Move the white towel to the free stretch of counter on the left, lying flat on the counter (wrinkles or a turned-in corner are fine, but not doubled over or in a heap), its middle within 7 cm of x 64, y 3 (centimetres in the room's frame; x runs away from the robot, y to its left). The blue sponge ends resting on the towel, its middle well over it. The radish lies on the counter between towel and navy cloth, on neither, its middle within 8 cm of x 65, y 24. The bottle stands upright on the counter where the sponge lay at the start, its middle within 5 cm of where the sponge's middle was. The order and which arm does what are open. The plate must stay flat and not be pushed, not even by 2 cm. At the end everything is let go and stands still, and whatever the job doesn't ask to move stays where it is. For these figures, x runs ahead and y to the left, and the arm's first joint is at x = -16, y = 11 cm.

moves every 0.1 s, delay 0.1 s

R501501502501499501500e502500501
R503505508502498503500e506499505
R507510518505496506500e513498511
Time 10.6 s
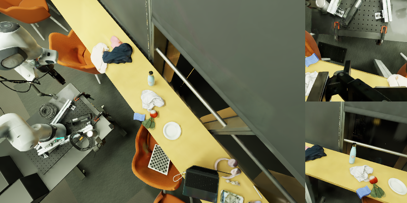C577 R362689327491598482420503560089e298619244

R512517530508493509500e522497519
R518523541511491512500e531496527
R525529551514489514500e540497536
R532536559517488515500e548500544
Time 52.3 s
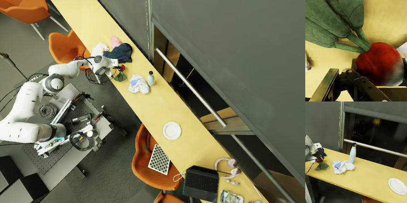C577 R417831419533591524430507571070e329716329

R510501512504499498490
R509499513505499498490
R508499512505499498490
R506501511504499497490
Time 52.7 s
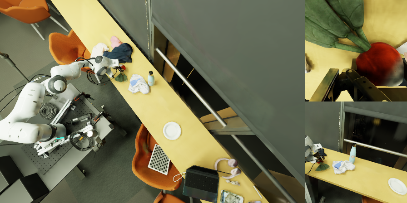C577 R418833420533591524430507571070e331718328

R505501510504499497519
R505500510504499497519
R505500509503499497519
R506498509503499497512
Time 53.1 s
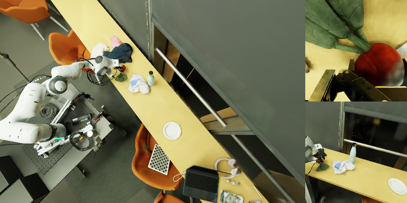C577 R418834420533591523430507571087e332719327

R507495511504499497500
R508492511504499497500
R508492510504499497500
R506495506503499498500
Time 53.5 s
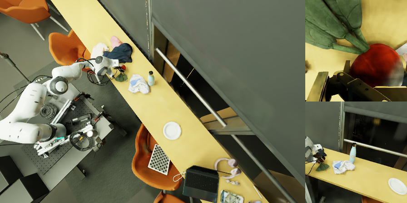C577 R419833422534590525430507571089e332721327

R503499503
hold
R498502500
R498501500
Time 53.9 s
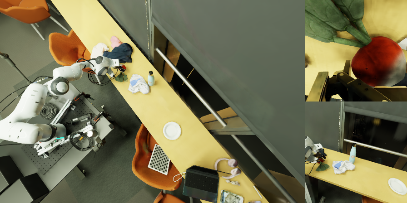C577 R420833422536589527430507571089e333721326

R498500500
hold
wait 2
R498488498
R496477496
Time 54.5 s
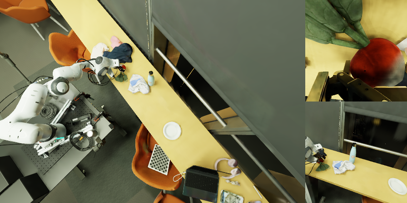C577 R420833423536589528430506571089e333720327

R493464493
R489454489
R488449484
R489447478498503502500
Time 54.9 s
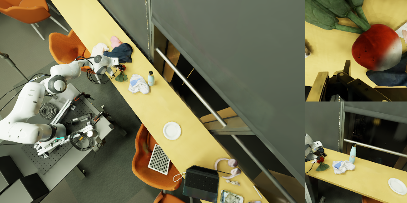C577 R421823424537588529429507570089e331712329

R496452470499504501500
R504457464500506500500
R512465458501507499500
R518470456502508498500
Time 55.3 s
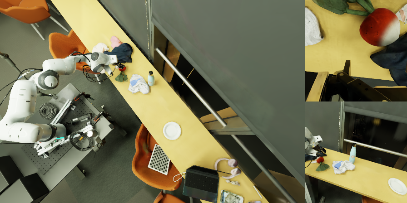C577 R424809419540587529432507573089e329699331

R521473457502508498495
R523474458503508498495
R524473460503508498495
R525472461504507498500
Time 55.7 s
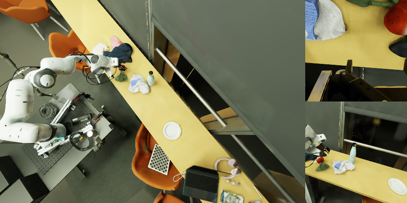C577 R433802409547584529438508578084e330692330

R525472463504507498500
R524472463504507498500
R524472463504508498500
R524472464504508498500
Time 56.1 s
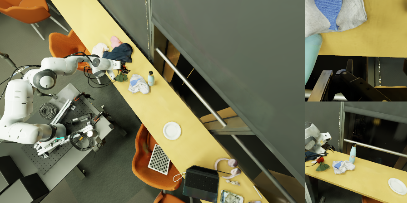C577 R444795401553580529444507582083e334686328

R524473464504508498496
R524473464504508498500
R524473464504508498495
R524473464504507498500
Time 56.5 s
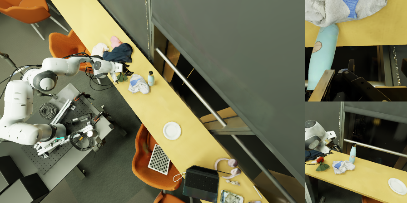C577 R454788392559576528451506587078e339682325

R524474464504507498500
R524474464504507498500
R525474464504508498500
R524474464504508498500
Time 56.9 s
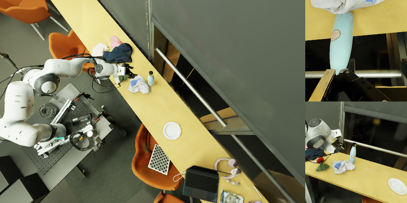C577 R464780384564572528457504590076e345678321

R525475467504507498500
R526476469504507498500
R516483477502505499500
R517485485502504500495
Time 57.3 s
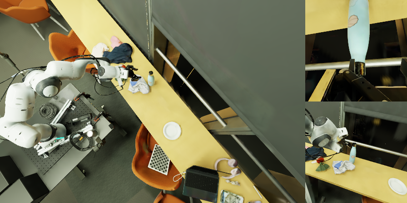C577 R474773375569568526463502593076e349676318

R517486492501503500495
R519487495
R514492496
R513496499
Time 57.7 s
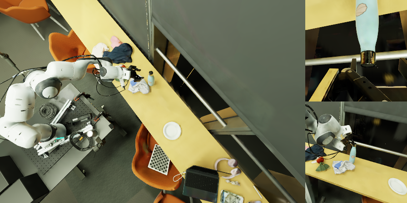C577 R480768374570567526464502593071e350675317

R511500502501502501500
R511502503
R510502504
R509502503
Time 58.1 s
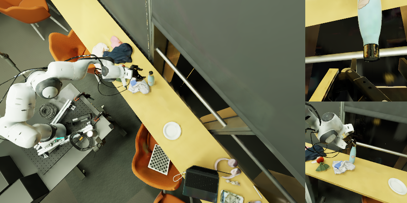C577 R483767374570567526464501593071e351677317

R509501503
R509501503e495515508
R509501503e495515507
R506501503
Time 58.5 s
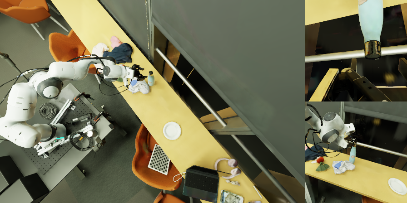C577 R486766374570567525465501594071e351679318

R503502503
R500503502
R499503501
R499502500
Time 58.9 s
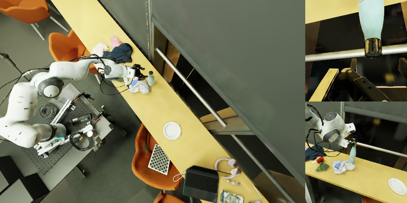C577 R487766375570567525465501594071e351681319

hold
hold
hold
hold
